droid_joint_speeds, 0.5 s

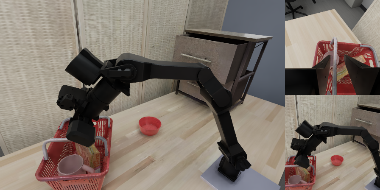R joints 58 120 123 -52 3 -8, 304 458 243, 40 51 -76, 87 -48 13, 29. Camera -85 542 536, 67 -59 -45, -64 -77 6

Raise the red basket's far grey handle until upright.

[-0.53, 0.02, -0.06, -0.01, -0.40, -0.26, 0.65]
